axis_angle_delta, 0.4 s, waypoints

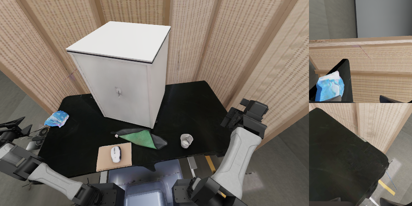R 228 -454 253, 52 -46 -72, -67 -75 0, 74. L 408 756 139, 97 19 -15, 16 -4 99, 72. Camera -66 -52 817, 66 -2 -75, -5 -100 -1

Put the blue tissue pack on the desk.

right position: 0.0 0.0 0.0
left position: 1.4 4.1 -8.5; rotation: -0.89 -0.28 0.36 6.6; gripper: 7.4
